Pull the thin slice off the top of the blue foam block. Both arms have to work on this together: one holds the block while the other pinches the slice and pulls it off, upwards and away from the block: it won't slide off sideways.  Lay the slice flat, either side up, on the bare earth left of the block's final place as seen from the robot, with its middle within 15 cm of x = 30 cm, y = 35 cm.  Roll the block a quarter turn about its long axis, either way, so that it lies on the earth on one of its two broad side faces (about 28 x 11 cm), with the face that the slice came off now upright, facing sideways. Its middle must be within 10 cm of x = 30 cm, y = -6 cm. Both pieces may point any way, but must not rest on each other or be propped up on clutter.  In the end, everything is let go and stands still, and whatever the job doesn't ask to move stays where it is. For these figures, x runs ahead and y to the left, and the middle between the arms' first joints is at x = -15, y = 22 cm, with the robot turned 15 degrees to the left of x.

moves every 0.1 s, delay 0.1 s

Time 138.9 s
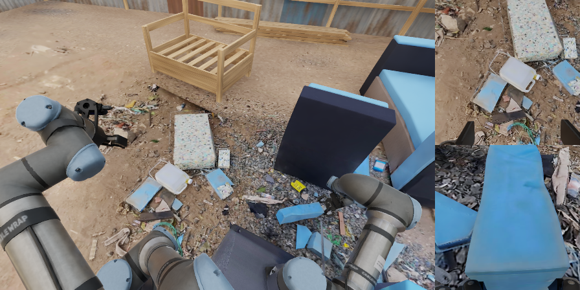C548 R663818395429570495482489598060 L404643370500587549600500500087

R478500499500493500490 L505501521498505499500
R477500499500493500490 L506501523498505499500
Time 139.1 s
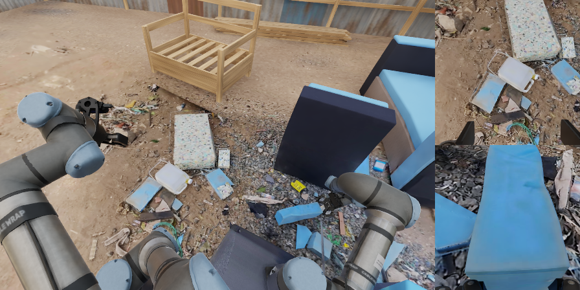C548 R661818395429570493479489597060 L404643372501588548600499499087

R481500500500494500490 L505501520498504499500
R482500500500494500490 L506501520498504499500
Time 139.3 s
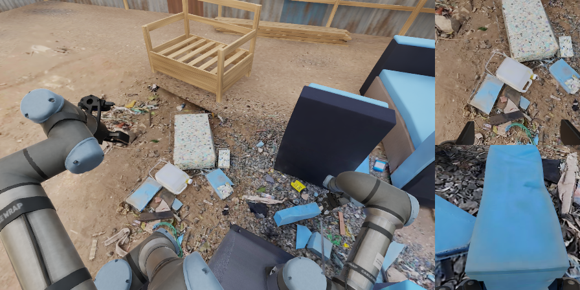C548 R658818394429570491477489597060 L405644375503588547600499497087

R482500500500494500490 L507502520498504499500
R481500499500494500490 L508503521498504499500
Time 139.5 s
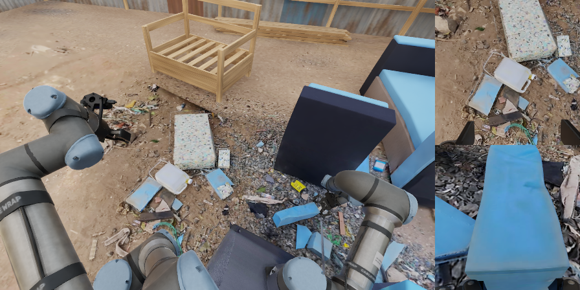C548 R656818394429570489474489596060 L406644377504589546600498495087

R480500499500494500490 L508503522498504499500
R480500499500494500490 L508503523498504499500
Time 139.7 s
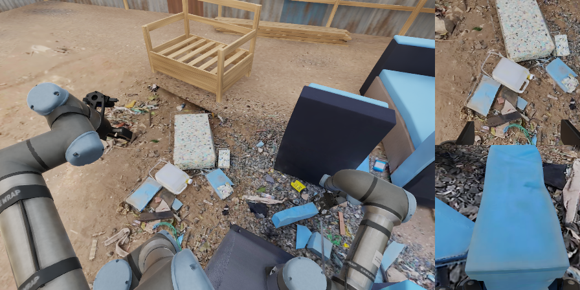C548 R654818394430570487472489595060 L406644380505589545600498493087

R482500499500494500490 L507503520498504499500
R482500499500494500490 L508503520498504499500
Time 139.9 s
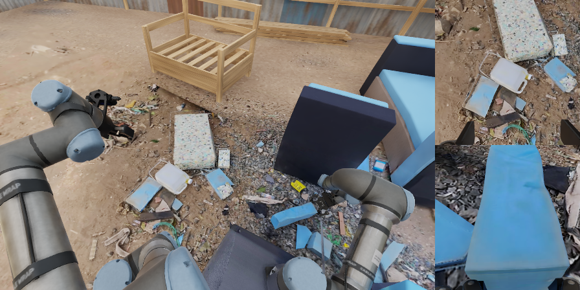C548 R652818394430570486470489595060 L407645382506589544600497492087

R482500499500494500490 L509504520498504500500
R481500500500494500490 L510505520498504500500
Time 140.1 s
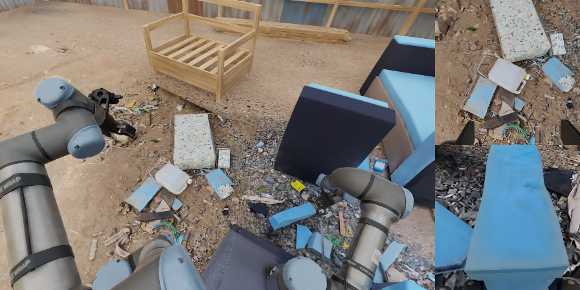C548 R650818394430570484467489594060 L408645385508590544599496490087

R480500500500494500490 L510505521498504500500
R479500500500494500490 L511505521498504500500
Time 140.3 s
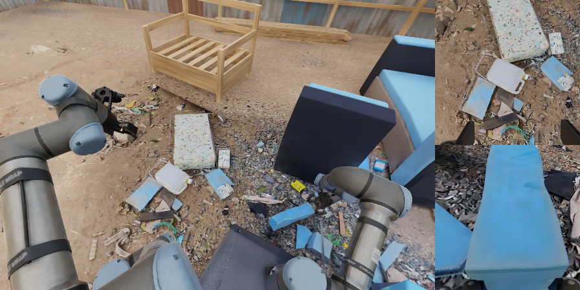C548 R647818394431570482465489593060 L409646387508590543599496488087

R483500499500495500490 L509504518498503499500
R483501499500495500490 L509504518498503499500
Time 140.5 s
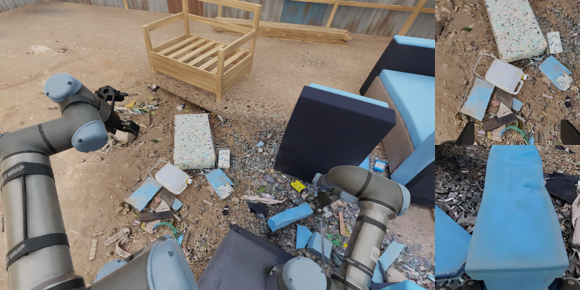C548 R645818394431570481463489592060 L411647389509590542599496487087

R483501499500494500490 L510505518498503499500
R482502499500494500490 L511506519498503500500
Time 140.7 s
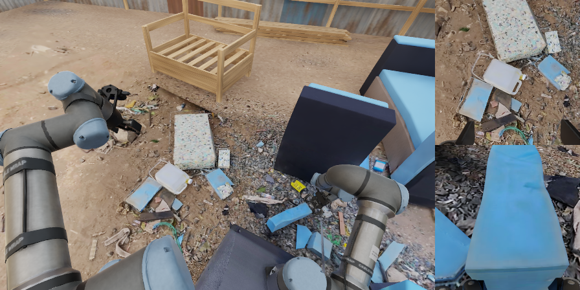C548 R643818394431570479461489591060 L412647392510591541599495485087

R481502499500494500490 L512506519498504500500
R481502500501494500490 L512507520498504500500
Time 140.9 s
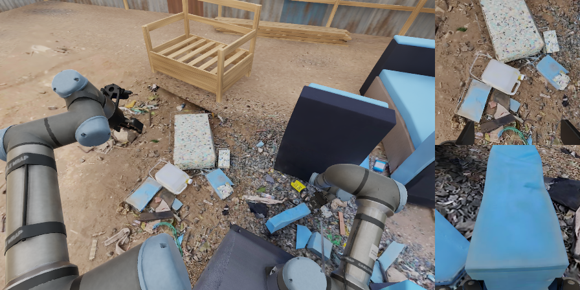C548 R641818393432570477459489590060 L413648394511591540599495484087

R484502500501495500490 L510506517499503500500
R484502500500495500490 L511506517499503500500
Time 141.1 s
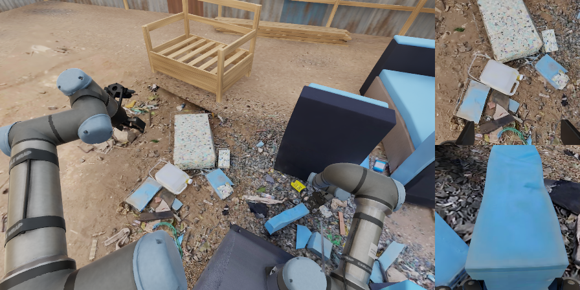C548 R639819393432570476457489589060 L414649396512591539598495483087

R485503500500495500490 L511506516499503500500
R485504499500495500490 L513507517498503500500
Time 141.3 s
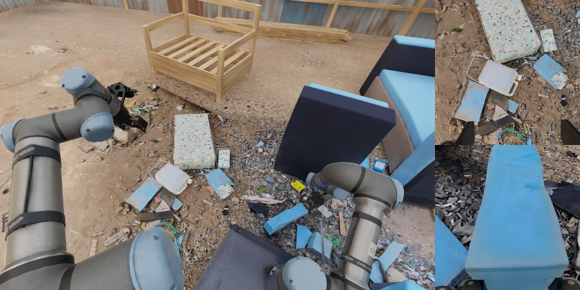C548 R637819393433570475455489589060 L416650398512592538598495481087

R484504499500495500490 L513507518498503500500
R484504499500495500490 L514508518498503500500
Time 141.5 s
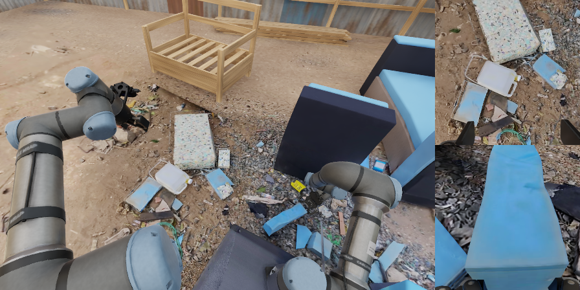C548 R635819393433570473453489588060 L417651400513592537598494480087

R486504499500496500490 L512506516499503500500
R488504499500496500490 L512507516499503500500
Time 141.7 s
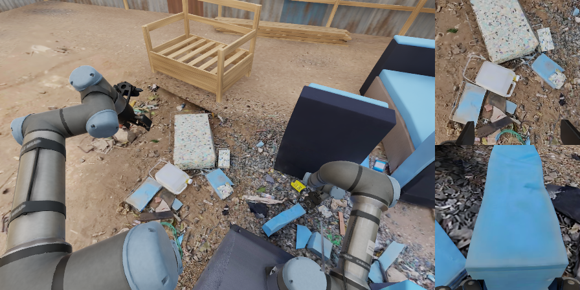C548 R633820393434570472451489587060 L419652402513592536598494479087

R490505500500497500490 L512507515499503500500
R491506500500497500490 L513507515499503500500
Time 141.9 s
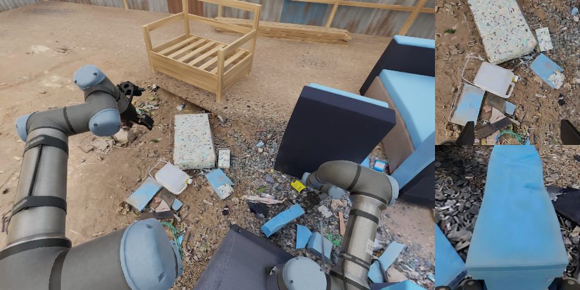C548 R632820393434570471450489586060 L420652404514592536597494478087

R492506499 L513507514498503500500
R492507498500497500490 L512507514498503500500
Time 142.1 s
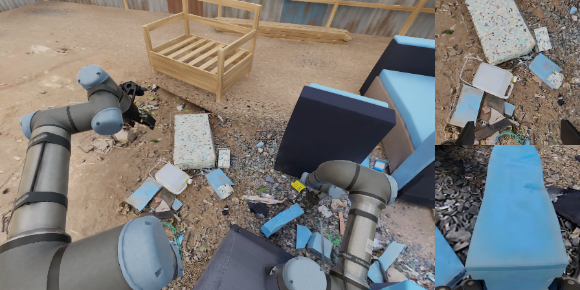C548 R631820393435570470449489585060 L421653406514593535597494476087

R492507498 L511506513
R494506498 L508504510
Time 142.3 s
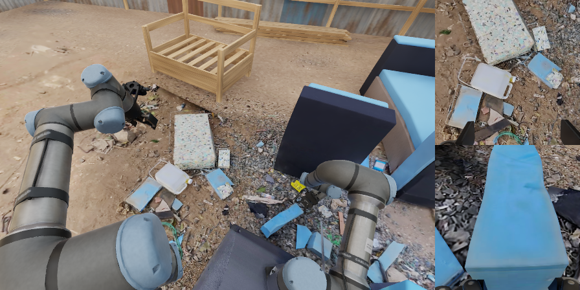C548 R630821393435570470448488585060 L423654407515593534597493475087

R495506498 L507504509
R496505498 L507504508
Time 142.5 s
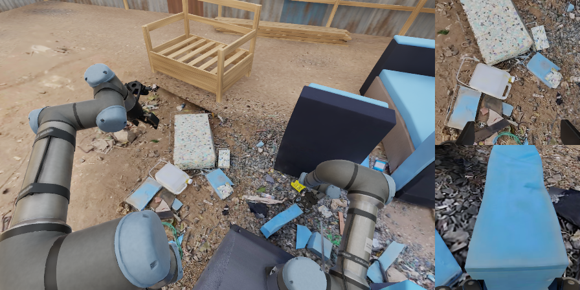C548 R629822393435570469447488584060 L424655409515593533596493475087

R496505498 L507504507500501500500
R497505498 L507504507
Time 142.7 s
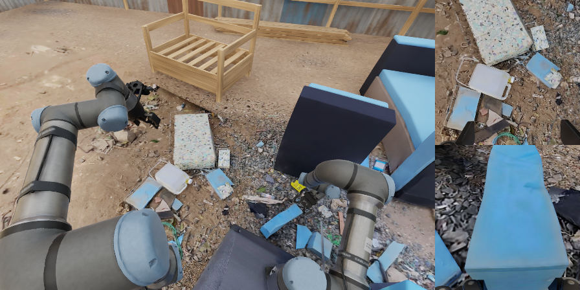C548 R629822393436570469447488584060 L425655410515593533596493474087

R497505498 L507503507499502500500
R497505498 L506503506
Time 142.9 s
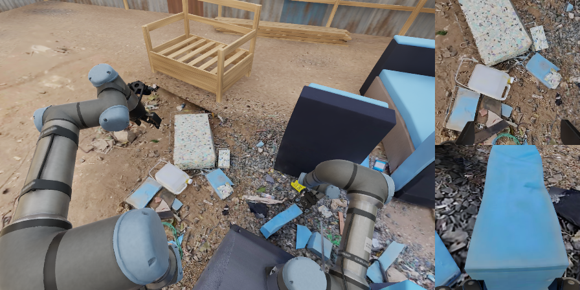C548 R629822393436570469447488584060 L426656410516593533596493474087

R497505498 L505503506
R497505498 L505503505
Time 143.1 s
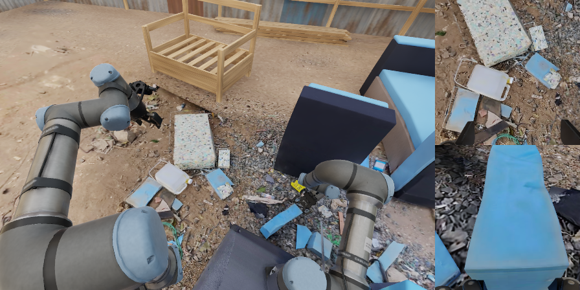C548 R629823393436570469447488584060 L426656411516593533596493473087

R498504498 L504503505
R498504498 L504502504
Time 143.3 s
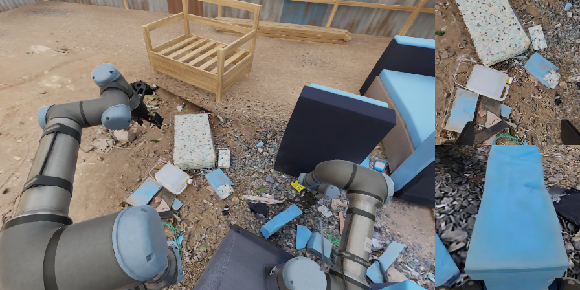C548 R628823393436570469447488584060 L427657412516593532596493473087

R498504498 L503501504
R498504498 L503501504
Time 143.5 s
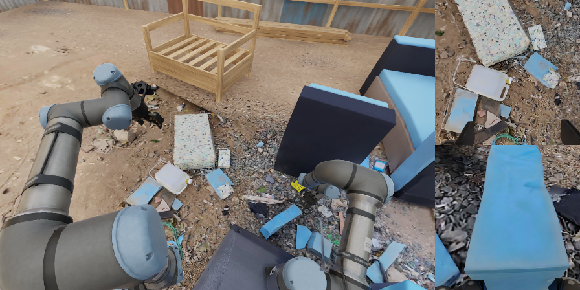C548 R628823393436570469447488584060 L428657412516593532596493473087

R498504499 L503501504500501500500
R499503499 L503501504
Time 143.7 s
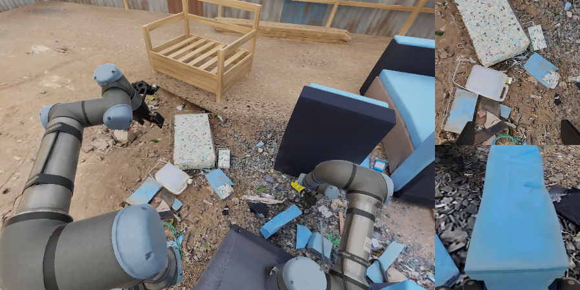C548 R628824393436570469447488584060 L428657413516593532596493473087

R499502499 L503501503
L503501503
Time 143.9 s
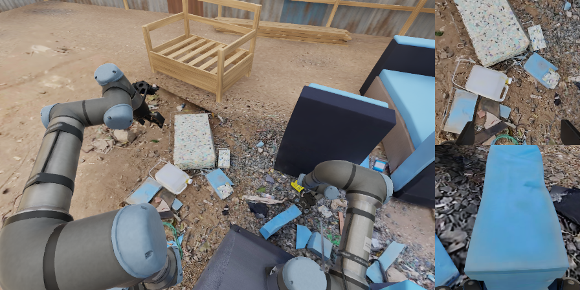C548 R628824393436570469447489584060 L428658413516593532596493472087

R500501500 L503501503
L503501503
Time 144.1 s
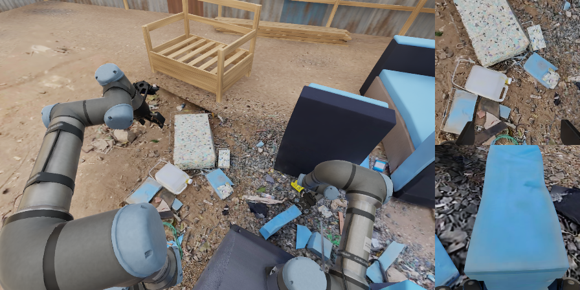C548 R628824392436570469447489584060 L429658413516593532596493472087

L503501503
R501501501 L503501503500501500500
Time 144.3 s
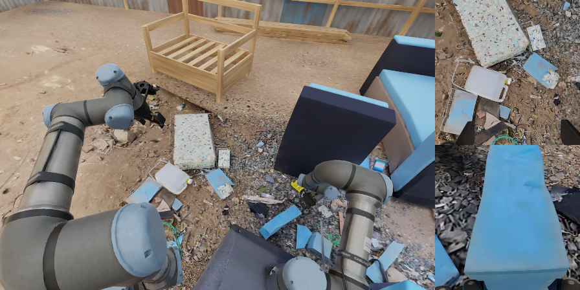C548 R628825392436570469447489584060 L429658414516593532596493472087

R501501501 L503501503
L502501503
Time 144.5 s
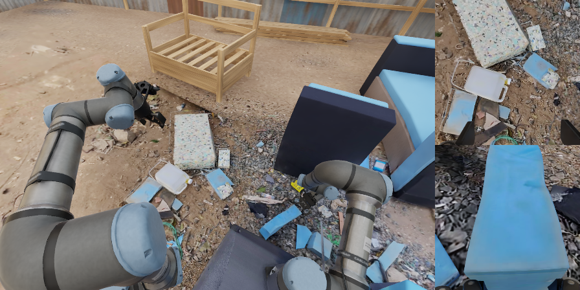C548 R628825392435570469447489584060 L429658414517593532596493472087

L501501502
hold
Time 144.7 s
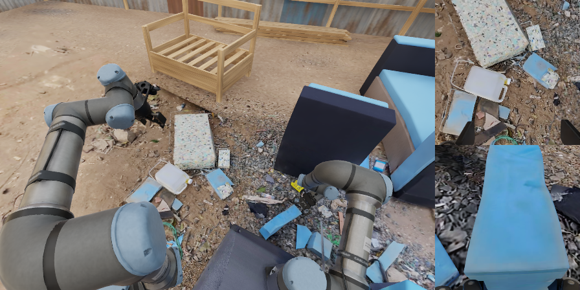C548 R628825393435570469447489584060 L430658414517593531596493471087

hold
L503501504
L513507511499502500500
L528516522497505501500
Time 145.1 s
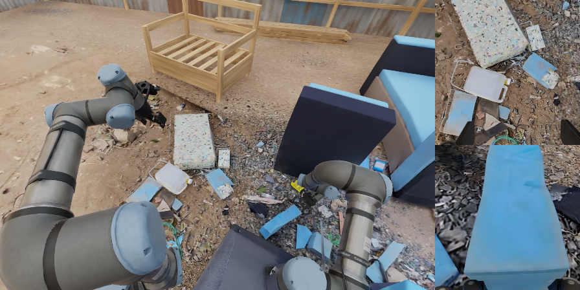C548 R628825393436570469447489584060 L430659414517593531595493471087

L548529534495508501500
L572545545494511501500
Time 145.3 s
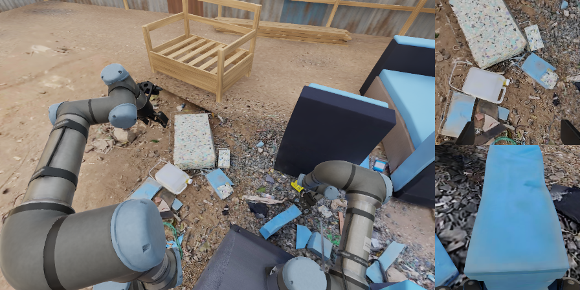C548 R628825393436570469447489584060 L432660417517594530595492470087

L598562553493514502500
L583553543494511502500
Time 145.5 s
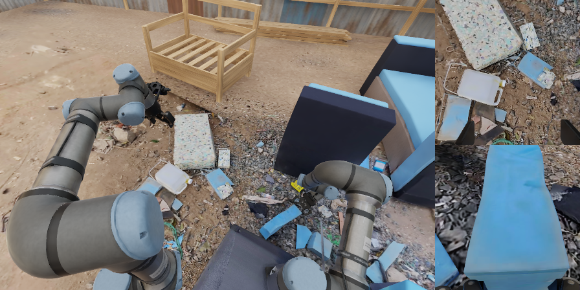C548 R628825393436570469447489584060 L440665422518595527594492466087

L605567542493513503500
L628583538493515504500
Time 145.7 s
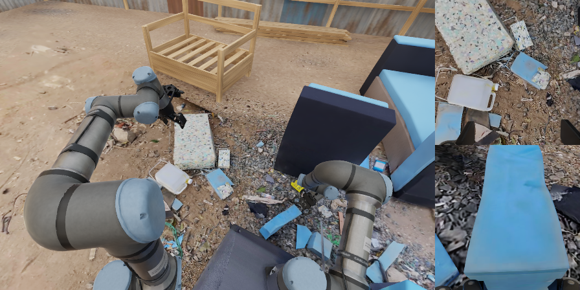C548 R628825393436570469447489584060 L451672428519595523592492461087

L607570528494512503500
L634590521493515504500
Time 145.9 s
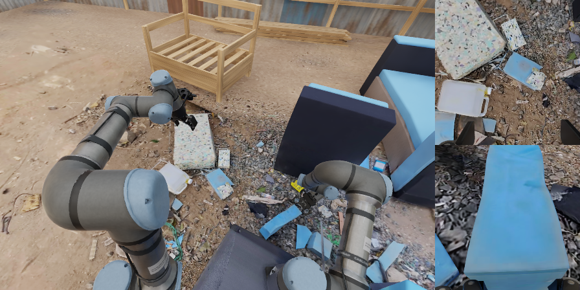C548 R628825393436570469447489584060 L464680434519596520589492456087

L602569512495511503500
L631592502494514505500
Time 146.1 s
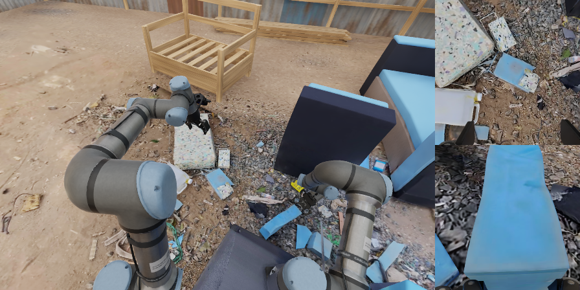C548 R628825393436570469447489584060 L479690437519597516587491451087

L601572498496511504500
L633598484495514505500
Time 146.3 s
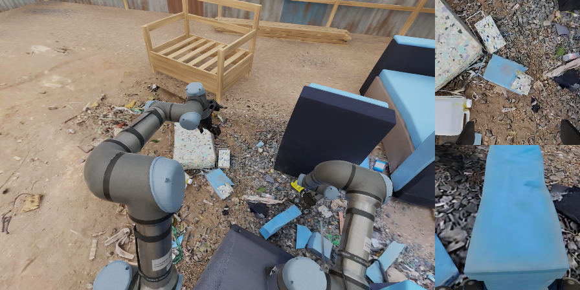C548 R628825393436570469447489584060 L492700438518598513584492447087

L603577484497511504500
L633604466496514505500
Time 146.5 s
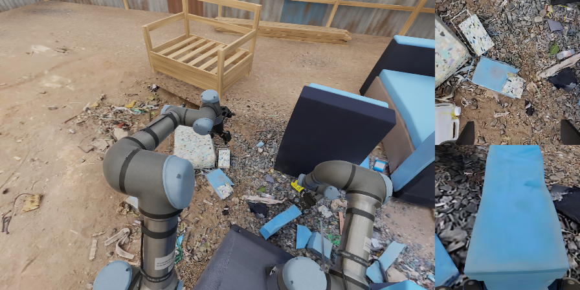C548 R628825393436570469447489584060 L506710438517598510581492443087

L603582470497511504500
L576562475498508503500
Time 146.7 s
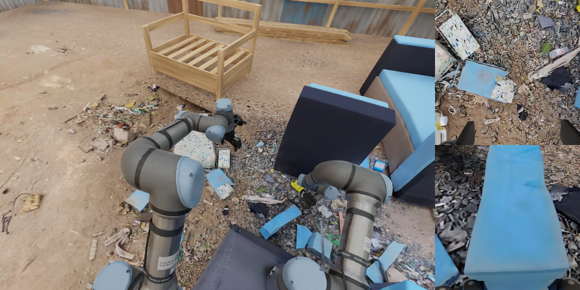C548 R628825393436570469447489584060 L521721435515599507578492438087

L598584456497511505500
L575566464498508504500
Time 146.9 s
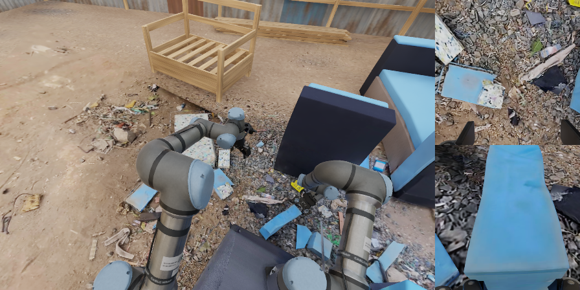C548 R628825393436570469447489584060 L532730432514599506576493435087

L607599437498512506500
L584580448498509505500
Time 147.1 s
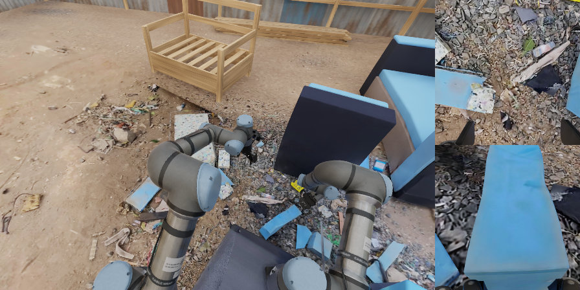C548 R628825393436570469447489584060 L543739427513599504573493432087

L603605422498512506500
L578582437499510505500
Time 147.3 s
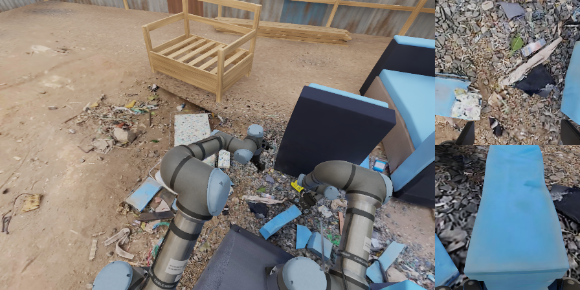C548 R628825393436570469447489584060 L555749421510599503570494429087

L589602415499512506500
L565578433499509504500
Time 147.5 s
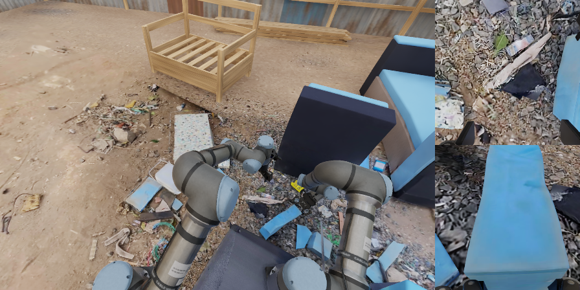C548 R628825393436570469447489584060 L566761413508600501567495426087

L572593414499511505500
L552570433499508504500
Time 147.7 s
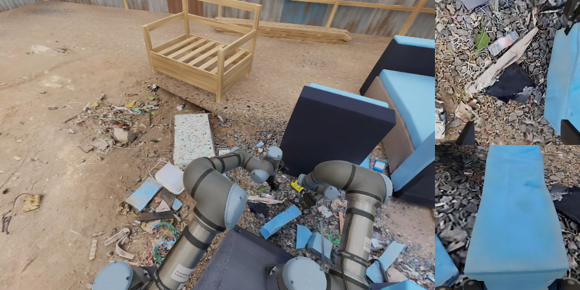C548 R628825393436570469447489584060 L575771404506600501564496423087

L555581419500509505500
L551584414500509505500
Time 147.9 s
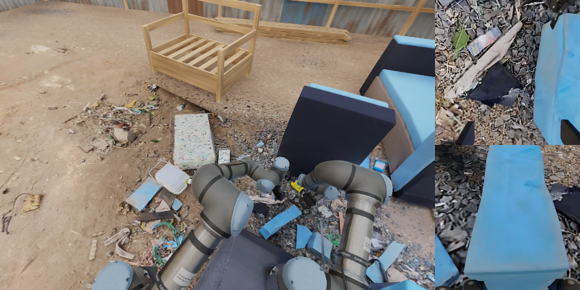C548 R628825393436570469447489584060 L583781395505600500561497421087

L539567431500507504500
L534563434500507503500
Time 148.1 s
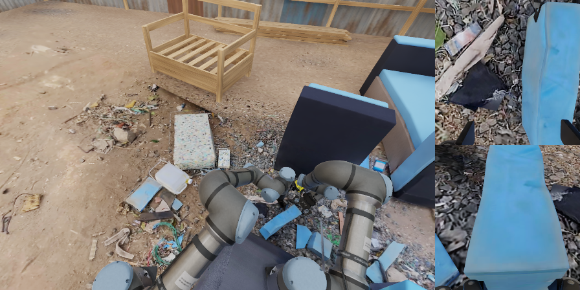C548 R628825393436570469447489584060 L589790386503600500558498418087

L524548449500505502500
L516533465500504502500
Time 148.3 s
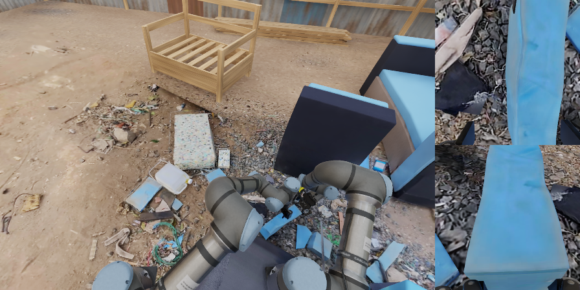C548 R628825393436570469447489584060 L594798378501600500555499417087

L509521478
L504511488
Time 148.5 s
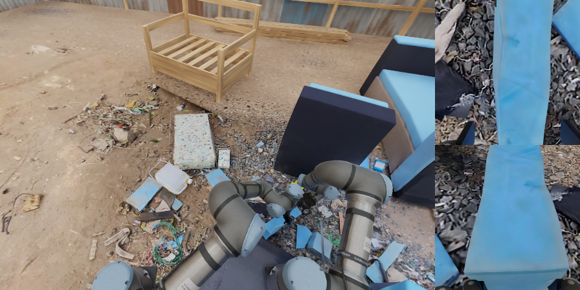C548 R628825393436570469447489584060 L596803373500600499554499416087

L502506495
L501503498
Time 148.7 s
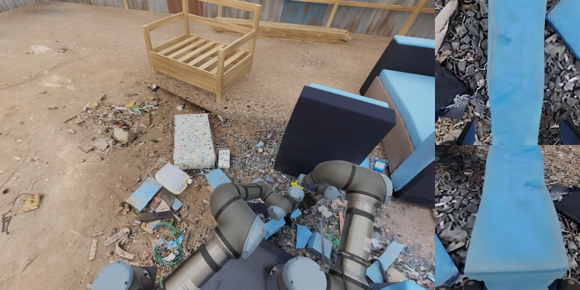C548 R628825393436570469447489584060 L597804371500600499553500415087

hold
hold
